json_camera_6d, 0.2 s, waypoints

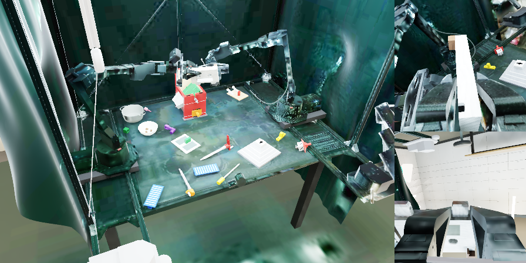R 75 -237 1350, -4 75 -66, 99 -5 -12, 20. L 3 -263 1277, 99 6 10, -1 90 -44, 18. Camera 936, 0 -78 -62
{"right": {"position": [0.075, -0.237, 1.350], "rotation": [0.125, 0.655, 0.745, 0.991, -0.054, -0.119], "gripper": 0.020}, "left": {"position": [0.003, -0.263, 1.277], "rotation": [0.114, -0.435, -0.893, -0.007, 0.899, -0.439], "gripper": 0.018}}

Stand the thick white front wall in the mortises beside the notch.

{"right": {"position": [0.075, -0.236, 1.350], "rotation": [0.123, 0.657, 0.744, 0.992, -0.055, -0.116], "gripper": 0.000}, "left": {"position": [0.003, -0.263, 1.278], "rotation": [0.112, -0.435, -0.894, -0.009, 0.899, -0.438], "gripper": 0.000}}
